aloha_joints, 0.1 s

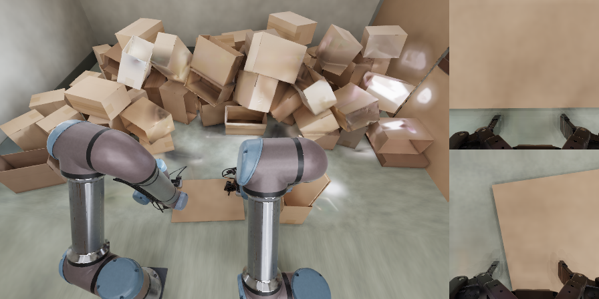R joints 95 -55 123 -157 -84 13, 476 -76 13, -1 10 -99, 12 99 10, 88. L joints 74 -58 134 -166 -91 -110, 436 288 5, 0 0 -100, -100 -8 0, 88. Camera -116 -35 1074, 66 3 -75, 5 -100 0
[1.284, -1.020, 2.347, -2.895, -1.580, -1.927, 1.00, 1.659, -0.962, 2.139, -2.736, -1.465, 0.221, 1.00]

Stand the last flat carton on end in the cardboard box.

[1.284, -1.011, 2.347, -2.903, -1.580, -1.926, 1.00, 1.657, -0.960, 2.138, -2.741, -1.465, 0.219, 1.00]
